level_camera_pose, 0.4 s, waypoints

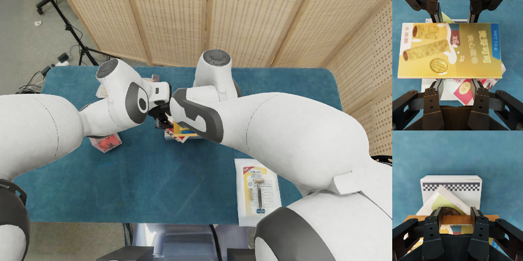R 8 737 348, -13 99 -3, 4 -2 -100, 42. L -102 736 340, 38 93 -1, 4 -3 -100, 43. Camera 847, 0 93 37, 100 0 0
R502684337487599497504498400042 L474684335538593499504497400043

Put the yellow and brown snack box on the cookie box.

R507678337484599499505500400042 L466682334535594502505500400042
